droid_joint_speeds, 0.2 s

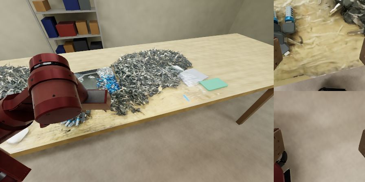R joints 119 -75 -87 -77 18 53 -10, 339 -412 -437, 14 -1 -99, 4 -100 2, 74. L joints -32 96 -32 -81 -42 114 -68, 729 165 83, 42 5 -91, 5 -100 -3, 74. Base. Camera 431 2 452, 74 0 -67, 0 -100 0

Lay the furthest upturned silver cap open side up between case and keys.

[0.00, 0.00, 0.00, 0.00, 0.00, 0.00, 0.00, 0.00, -0.26, 0.00, 0.21, 0.95, -0.10, -0.72, 0.34, 0.00, 0.000, 0.000, 0.00]
